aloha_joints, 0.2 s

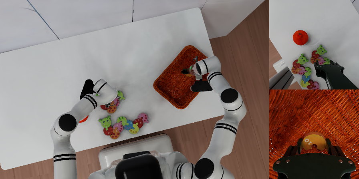R joints 53 79 15 42 -74 46 16, 405 -364 30, 12 -3 -99, 18 98 -1, 50. L joints -85 -103 -15 -48 -101 60 66, 359 55 73, 1 0 -100, 84 -54 0, 62. Camera 198 -24 1417, 13 -3 -99, -22 -97 0
[-1.484, -1.793, -0.261, -0.842, -1.765, 1.051, 1.160, 0.99, 0.926, 1.381, 0.268, 0.737, -1.288, 0.804, 0.285, 0.78]

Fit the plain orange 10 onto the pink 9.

[-1.484, -1.793, -0.261, -0.842, -1.765, 1.051, 1.160, 1.00, 0.926, 1.380, 0.269, 0.737, -1.287, 0.804, 0.275, 0.60]
